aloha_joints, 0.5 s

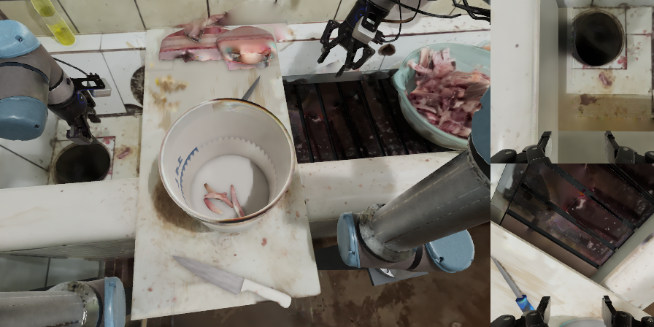R joints 76 -83 98 -88 -73 -136, 489 -341 208, -21 37 -90, -87 -49 0, 59. L joints -88 -93 -121 -56 91 98, 453 322 108, 0 0 -100, 100 -9 0, 61. Camera 30 12 758, 36 -12 -92, -19 -98 5
[-1.537, -1.625, -2.105, -0.981, 1.581, 1.708, 0.69, 1.326, -1.441, 1.719, -1.543, -1.266, -2.369, 0.68]

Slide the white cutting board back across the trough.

done
